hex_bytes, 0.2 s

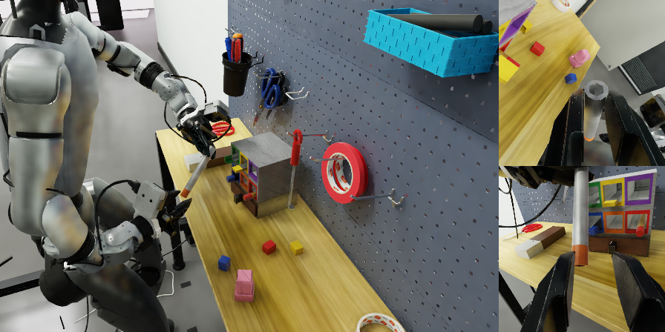R -140 504 651, 58 -3 81, 81 18 -57, 29. L -85 441 726, 43 31 -85, -49 -71 -51, 15. Camera 605, 0 55 84, 100 0 0

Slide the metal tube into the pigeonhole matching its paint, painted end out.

7FE8058037F781580AA2D800800800800800800FFF
